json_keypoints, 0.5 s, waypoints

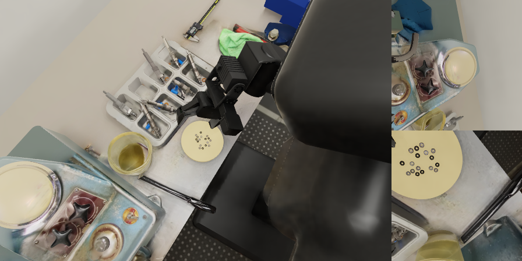R 269 -38 71, 23 54 -81, 72 46 52, 107. L 256 432 316, 77 -31 -56, -38 -93 -1, 107. Camera 164 143 726, 13 -26 -96, -88 -47 0
{"right": {"points": [241.4, -102.6, 168.0, 223.8, -67.0, 38.2, 314.8, -8.2, 103.8]}, "left": {"points": [163.7, 468.5, 384.0, 231.7, 373.2, 315.5, 279.7, 490.3, 317.0]}}

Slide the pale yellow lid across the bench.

{"right": {"points": [233.6, -81.7, 166.4, 216.0, -53.2, 34.9, 299.6, 16.3, 99.7]}}
